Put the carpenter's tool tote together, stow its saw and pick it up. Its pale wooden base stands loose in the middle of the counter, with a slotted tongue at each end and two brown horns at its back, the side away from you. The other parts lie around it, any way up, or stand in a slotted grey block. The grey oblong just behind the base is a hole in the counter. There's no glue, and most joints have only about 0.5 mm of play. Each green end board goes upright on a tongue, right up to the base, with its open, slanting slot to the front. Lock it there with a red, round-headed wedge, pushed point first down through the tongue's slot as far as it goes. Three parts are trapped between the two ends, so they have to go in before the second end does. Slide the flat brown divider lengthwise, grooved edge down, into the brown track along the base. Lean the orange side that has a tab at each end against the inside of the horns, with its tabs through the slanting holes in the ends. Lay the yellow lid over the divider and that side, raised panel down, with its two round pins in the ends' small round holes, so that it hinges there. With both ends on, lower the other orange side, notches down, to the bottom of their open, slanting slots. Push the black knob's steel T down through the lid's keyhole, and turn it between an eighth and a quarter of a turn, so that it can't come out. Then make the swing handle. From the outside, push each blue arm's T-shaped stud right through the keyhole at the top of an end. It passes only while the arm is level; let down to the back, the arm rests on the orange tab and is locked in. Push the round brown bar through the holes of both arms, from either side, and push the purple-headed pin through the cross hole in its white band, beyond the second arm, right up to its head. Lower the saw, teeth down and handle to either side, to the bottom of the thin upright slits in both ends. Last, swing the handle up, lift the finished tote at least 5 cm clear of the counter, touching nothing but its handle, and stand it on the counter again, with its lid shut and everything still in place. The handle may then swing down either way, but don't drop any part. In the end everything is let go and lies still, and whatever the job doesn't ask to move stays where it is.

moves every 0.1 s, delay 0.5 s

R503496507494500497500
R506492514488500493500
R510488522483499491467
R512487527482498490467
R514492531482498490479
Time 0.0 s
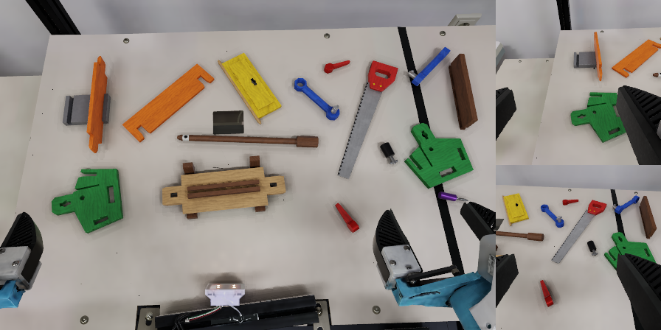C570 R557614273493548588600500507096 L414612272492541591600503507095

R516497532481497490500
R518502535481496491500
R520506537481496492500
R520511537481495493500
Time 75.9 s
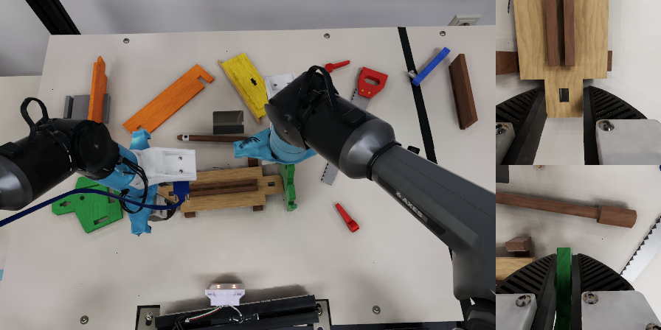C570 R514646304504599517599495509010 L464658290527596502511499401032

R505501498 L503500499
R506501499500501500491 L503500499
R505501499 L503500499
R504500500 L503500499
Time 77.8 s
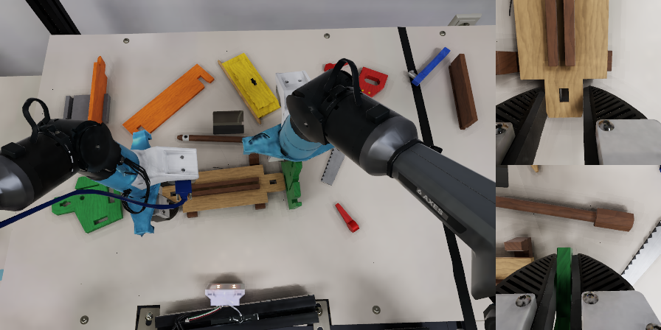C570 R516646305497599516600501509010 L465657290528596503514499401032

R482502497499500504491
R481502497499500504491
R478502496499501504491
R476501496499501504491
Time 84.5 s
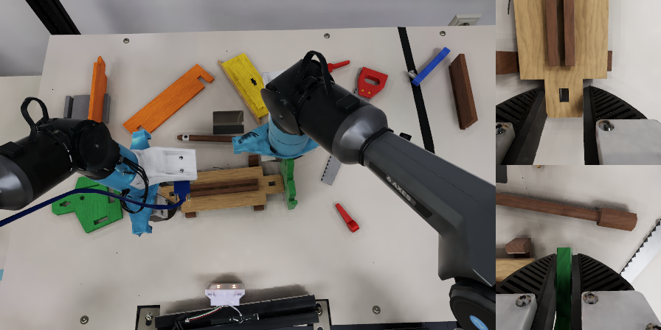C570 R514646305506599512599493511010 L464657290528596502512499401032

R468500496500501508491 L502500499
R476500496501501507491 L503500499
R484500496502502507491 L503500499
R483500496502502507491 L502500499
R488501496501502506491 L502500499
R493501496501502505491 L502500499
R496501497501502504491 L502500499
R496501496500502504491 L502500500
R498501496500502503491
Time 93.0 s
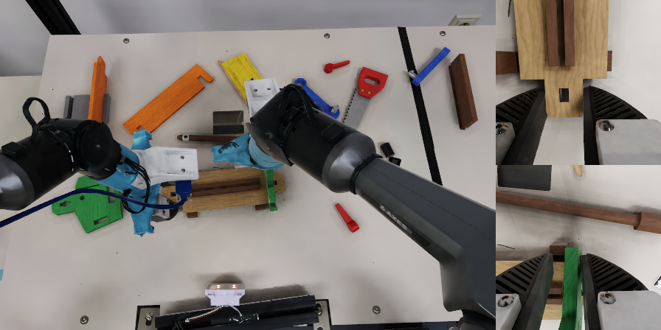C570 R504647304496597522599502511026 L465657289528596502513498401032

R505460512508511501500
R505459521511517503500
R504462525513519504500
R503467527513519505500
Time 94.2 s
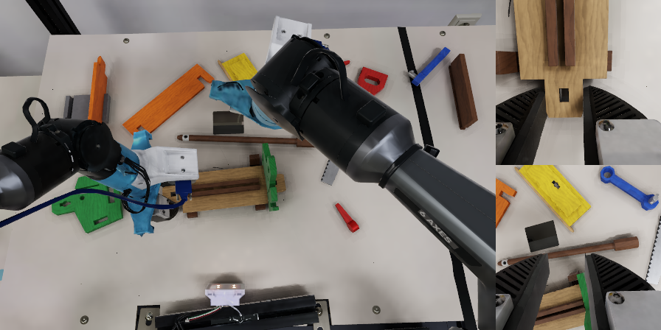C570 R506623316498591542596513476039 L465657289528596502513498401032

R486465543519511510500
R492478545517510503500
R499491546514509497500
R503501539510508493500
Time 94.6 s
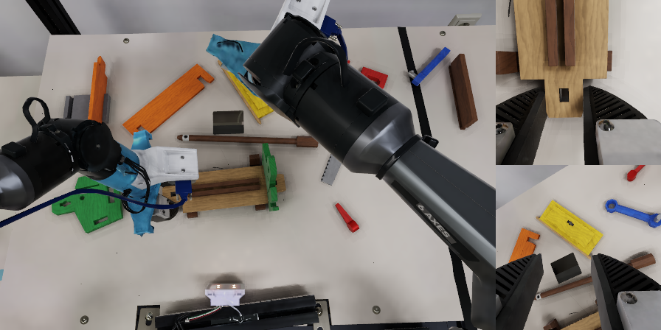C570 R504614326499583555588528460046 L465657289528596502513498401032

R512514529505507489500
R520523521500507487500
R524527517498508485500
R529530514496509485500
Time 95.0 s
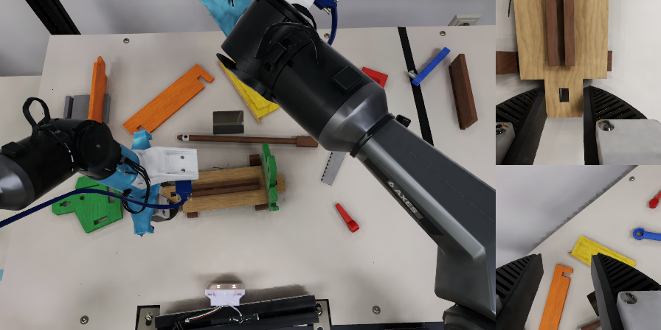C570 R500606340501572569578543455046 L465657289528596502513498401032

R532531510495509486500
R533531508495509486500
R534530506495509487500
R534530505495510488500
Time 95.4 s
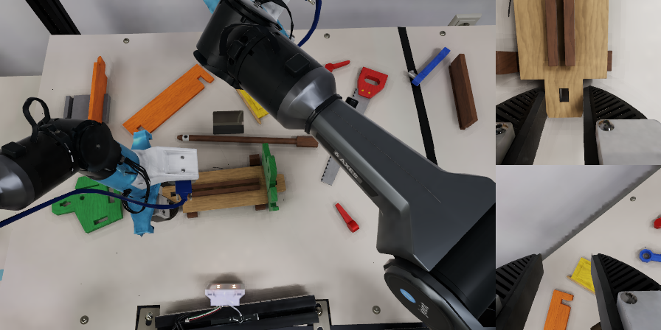C570 R502612349512568572579537451046 L465657289528596502513498401032

R535530504495511488500
R536530503496511489500
R536530502497511489500
R534527502497511491500
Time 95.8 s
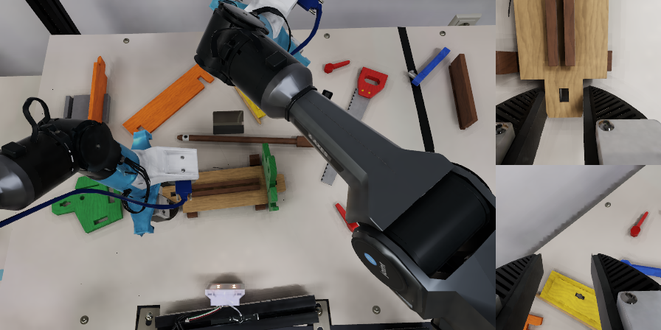C570 R510624353527570566579523443046 L465657289528596502513498401032

R526519500498508492500
R523516500499507493500
R519511501500506494500
R518510502500505495500
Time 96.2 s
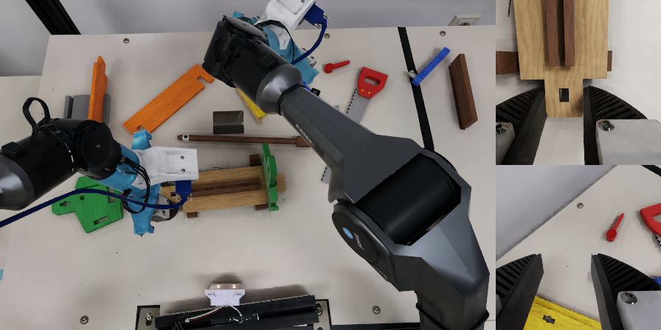C570 R519635354541570558574511434046 L465657289528596502513498401032

R517509501500505495500
R515506502501504496500
R513504501501504496500
R512503501501503496500
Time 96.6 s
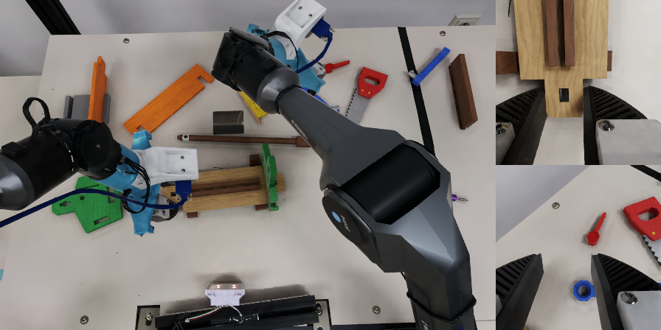C570 R526643354550569552569504428046 L465657289528596502513498401032

R512503501500503496500
R512502501500503496500
R512502501500503496500
R510499500501502496500
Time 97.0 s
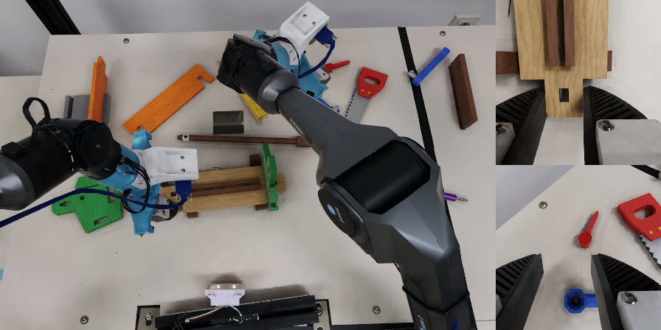C570 R530648354554568549566502425046 L465657289528596502513498401032

R508497500501501497500
R507495500501501497500
R506496499500501497500
R506496499500501497500
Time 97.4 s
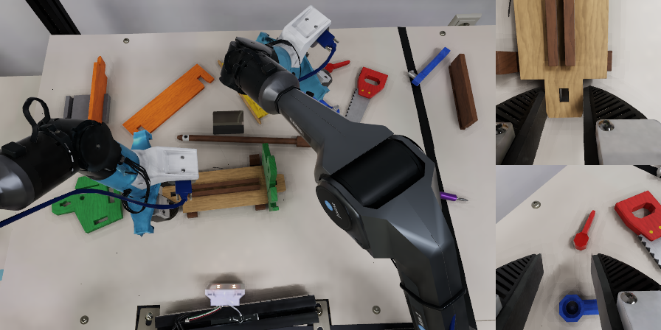C570 R531650355556568548564501423046 L465657289528596502513498401032

R506496499500501497500
R505496499
R504497499
R503498499
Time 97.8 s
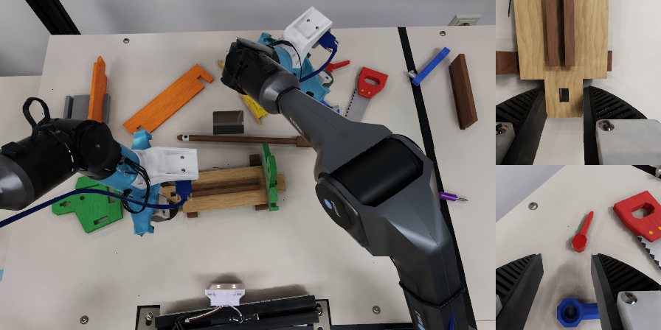C570 R532651355557567548563501423046 L465657289528596502513498401032

R502499499
R502500498
R502500498
R502500498
R502500498
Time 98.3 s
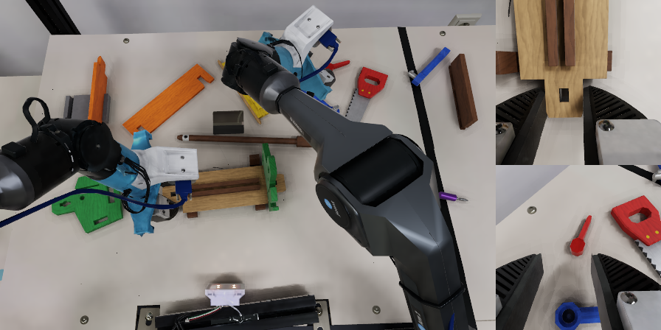C570 R533650355558566548563500423046 L465657289528596502513498401032

R502500498
R502500498
R502500498
R502500498
R502499498
R502500498
R502500499
R501499499
R501499499
R501499499
R501499499
R510504502500502499492
R516508504500503498492
R519510505500503498495
R516513506
R511513507
R506513507
R503512508
R500511509501497501500
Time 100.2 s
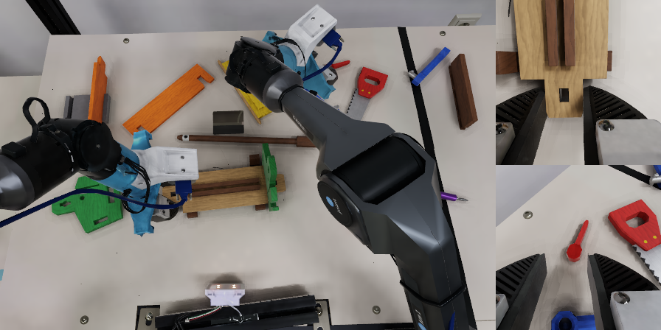C570 R536651356559565547562500422039 L465657289528596502513498401032

R499511510501497502500
R498511511501496502500
R496511511501496503500
R493509511501495503500
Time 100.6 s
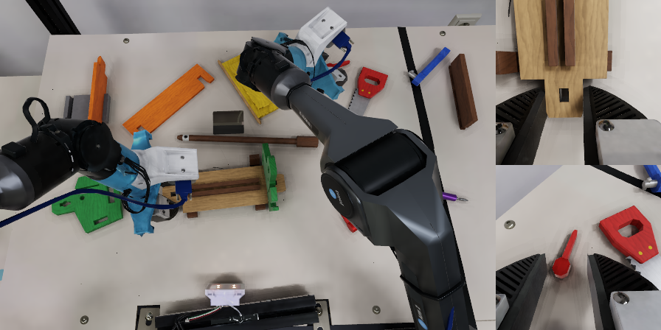C570 R541653357563564544559498419039 L465657289528596502513498401032

R491508511501495504500
R489507511502495504500
R489506511502495504500
R488506511502495504462
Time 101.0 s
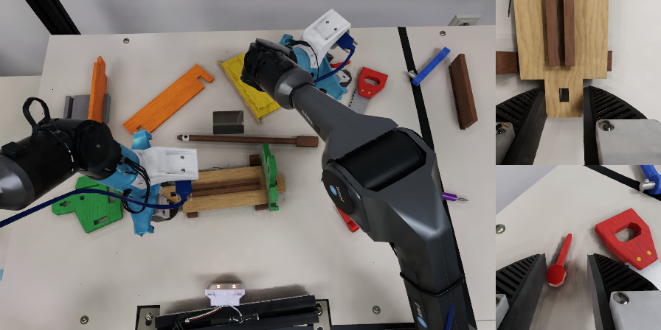C570 R544655357564564543558496419039 L465657289528596502513498401032

R488505511502495504462
R489505511502495504476
R489505510502495504486
R491505507501496503486
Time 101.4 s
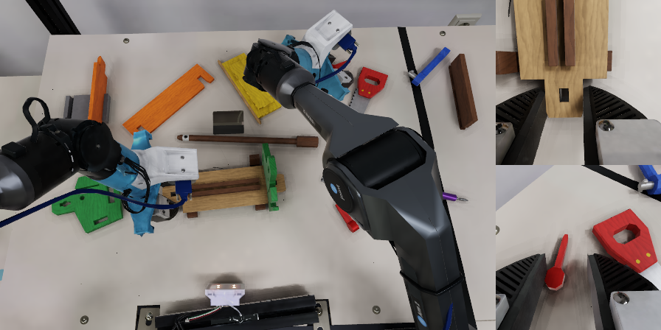C570 R545655357565563542558496418039 L465657289528596502513498401032

R493504505501497502486
R496504502
R497504500
R499504499
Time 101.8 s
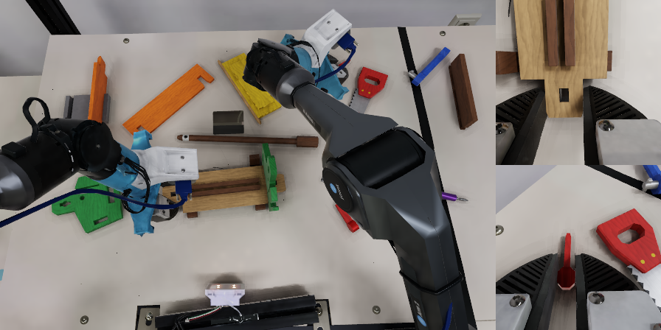C570 R544656358564564543558497419016 L465657289528596502513498401032

R500504498
R500503498
R500503498
R500503498
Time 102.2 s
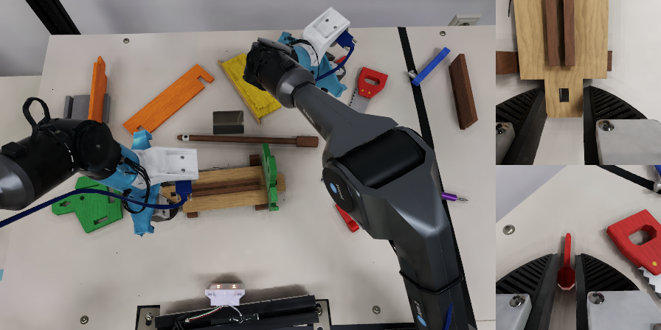C570 R543656360561564546561499421016 L465657289528596502513498401032

R500503498
R500503498
R500503498
R501503498
R501493498
R501482498
R501474498
R500465498
R501446495502503507490
R503427492505505513490
R505426484503506518490
R509436476500507520490
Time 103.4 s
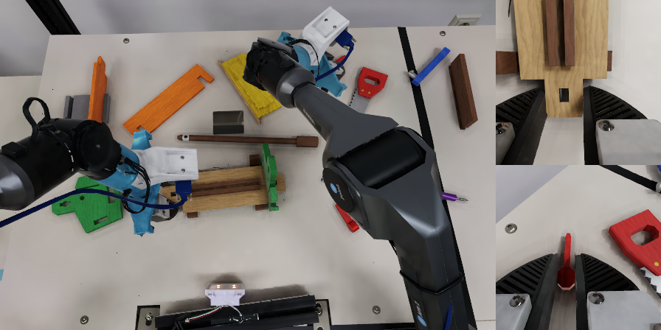C570 R543656360561565546562498421016 L465657289528596502513498401032

R510457466495507520490
R509472460491506520490
R504481457490505520490
R500484457489504520490
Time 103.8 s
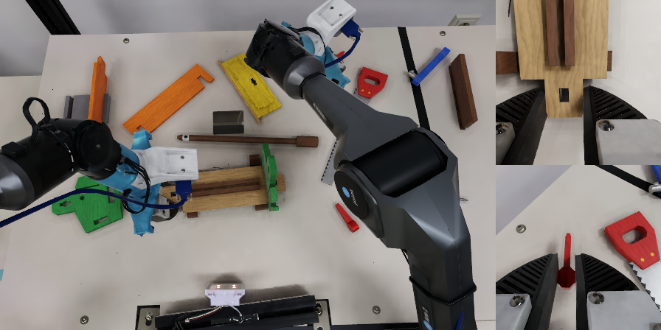C570 R540646358554571545561504421016 L465657289528596502513498401032

R496486457490503520490
R494487457490502520490
R491488457490502521490
R488489458490502521490
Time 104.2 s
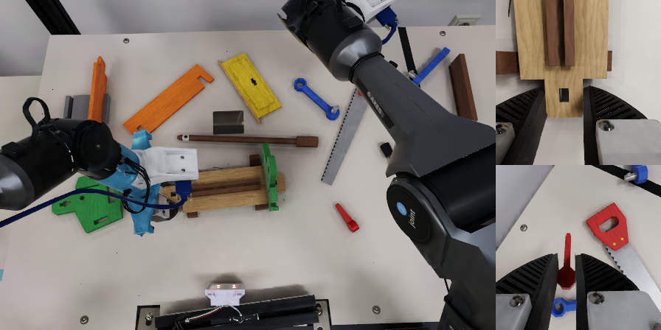C570 R541635349538584538554513417016 L465657289528596502513498401032

R485489459490502521490
R483489459490502521490
R481488460491502521490
R480488461491502522490
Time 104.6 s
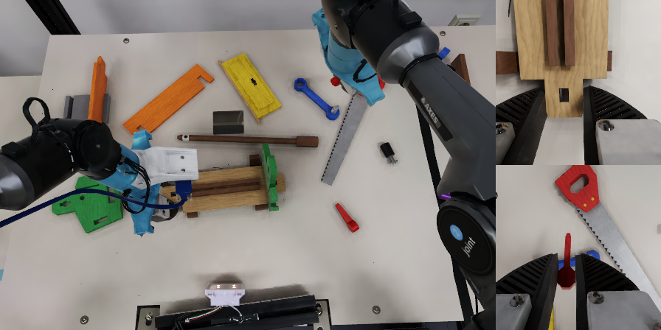C570 R539635335518595525548513413016 L465657289528596502513498401032

R479488463491502522490
R477488464492502522490
R476487466492503522490
R476487468492503522490
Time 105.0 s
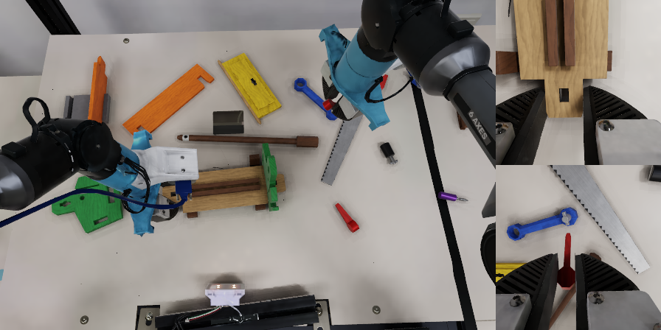C570 R534635323496599513541513410016 L465657289528596502513498401032

R476487471492504522490
R476488472492504522490
R477491474491505521490
R479492477491505519490
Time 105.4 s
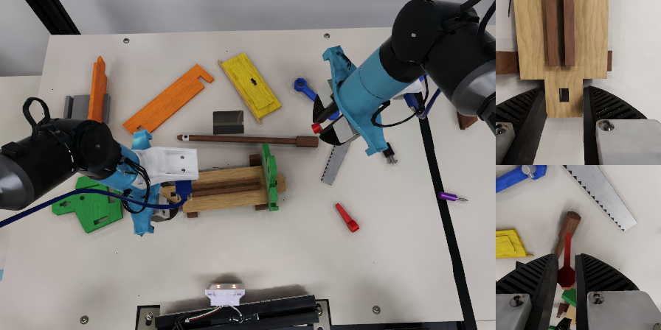C570 R527635311473596502534512406016 L465657289528596502513498401032

R484492484494504514490
R489494489496503510490
R492497493497502507490
R494499496498502506490
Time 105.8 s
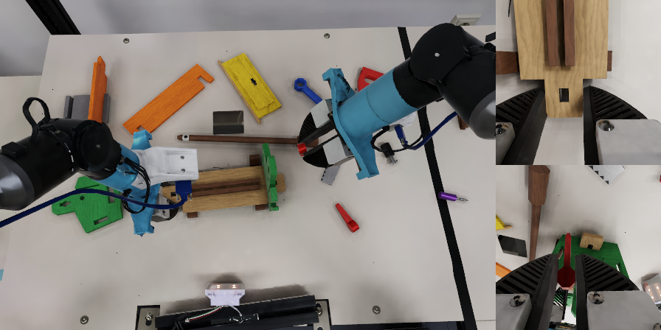C570 R520635302451587494524507403016 L465657289528596502513498401032

R495500497498502505490
R495500498498501504490
R495500498498501504490
R495500498498501504490
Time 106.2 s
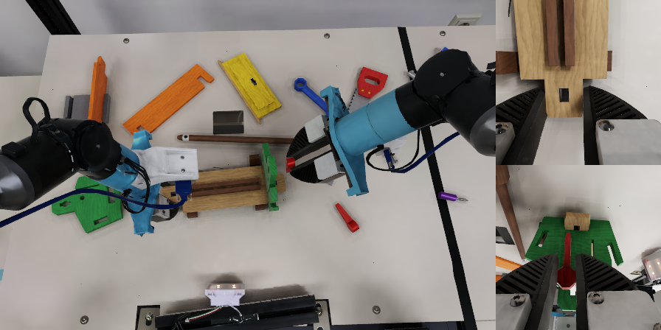C570 R516637296439579490517500402016 L465657289528596502513498401032

R496500498499501504490
R497497499500500503490
R498494500
R499492500
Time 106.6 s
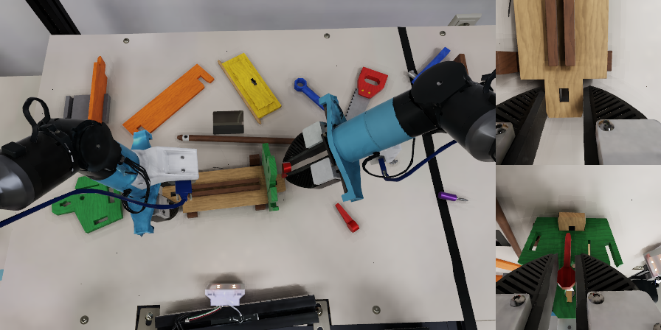C570 R514639295436576489514497401016 L465657289528596502513498401032

R499492500
R499492500
R499492500
R499493500
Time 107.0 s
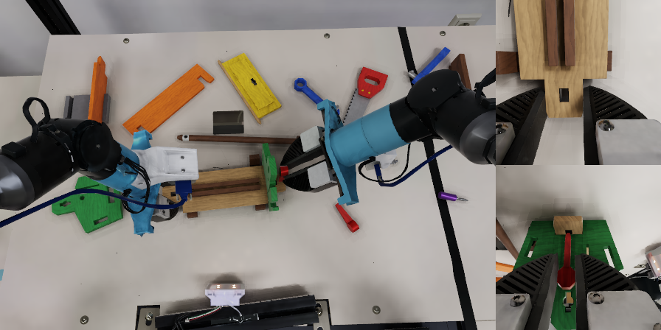C570 R513641295434574488512495401016 L465657289528596502513498401032

R499493499
R499494499
R499495500
R499496501
R499497502
R500498501
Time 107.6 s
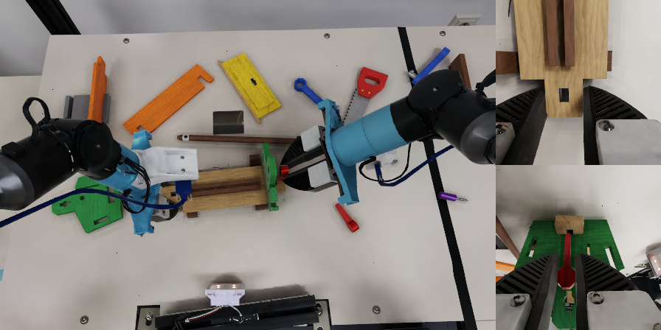C570 R513641295434574488512496401016 L465657289528596502513498401032

hold
hold
hold
hold
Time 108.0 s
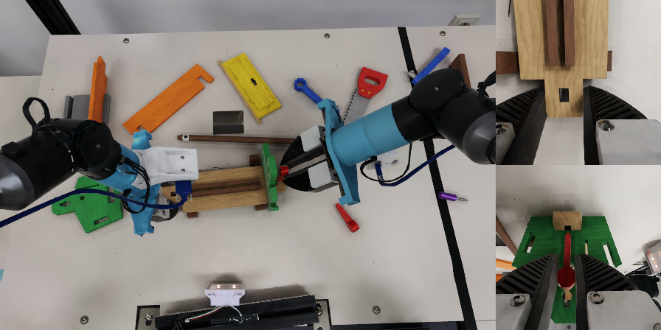C570 R513640294433574488513496401016 L465657289528596502513498401032

R498503500
R496505500500500501490
R496506499
R495509499
R495512498499499501490
R495513498
R497512497
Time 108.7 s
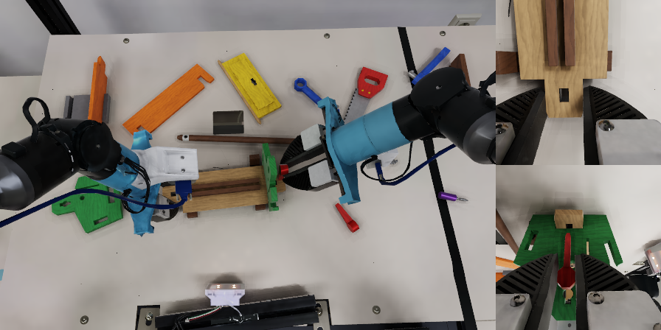C570 R513639295433573488513496401016 L465657289528596502513498401032

R498511497
R499510497
R499510497
R499509497
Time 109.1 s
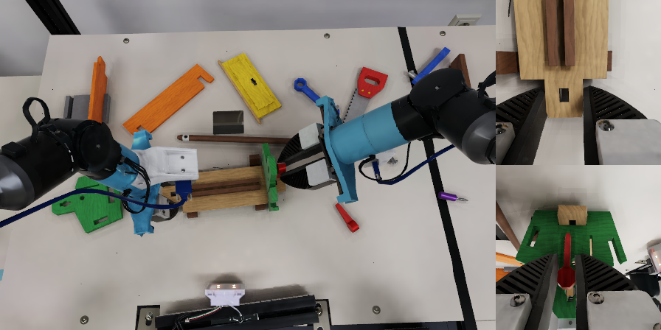C570 R512639295431572489514498401016 L465657289528596502513498401032

R500509497
R500508498
R500505499
R500502500
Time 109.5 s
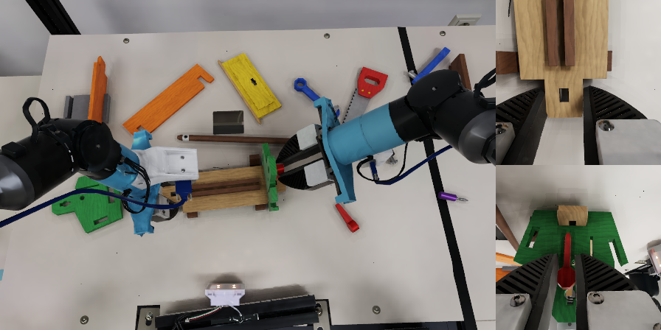C570 R511640295431572489514498401016 L465657289528596502513498401032

hold
hold
hold
R499500499
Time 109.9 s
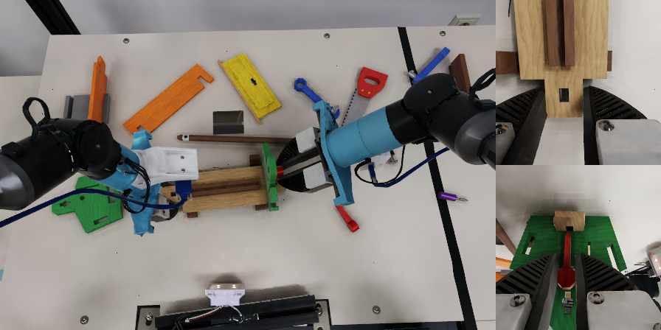C570 R511642294432572488514497401016 L465657289528596502513498401032

hold
R499502499
R499503499
R500505499
R500505500
R500506500
R500505500
R499507500
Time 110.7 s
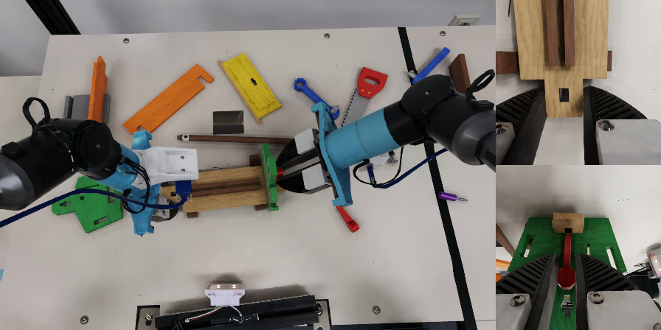C570 R511642294432572488514497401016 L465657289528596502513498401032

R499509500
R499510500
R500510500
R500507500
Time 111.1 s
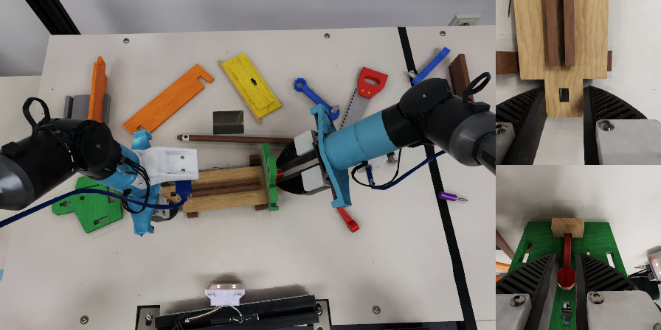C570 R511644294432572488514497401016 L465657289528596502513498401032

R500506500
R500509500
R500509500
R499511500
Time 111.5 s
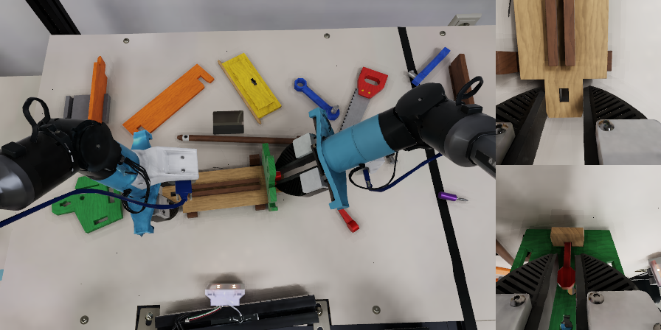C570 R511647294432572488514497401016 L465657289528596502513498401032

R499514500
R499514500
R499513499
R499513499
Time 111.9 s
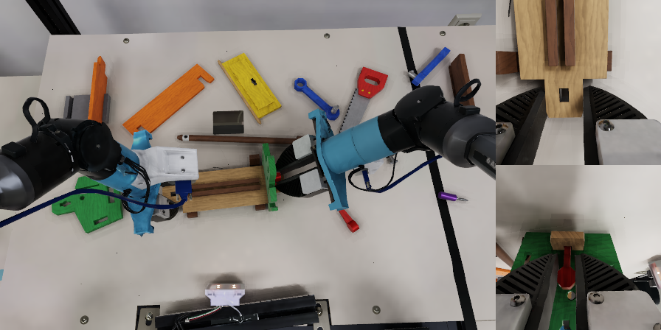C570 R511647294431572488515497401016 L465657290528596502513499401032

R499513499
R499513499
R499513499
R499513499
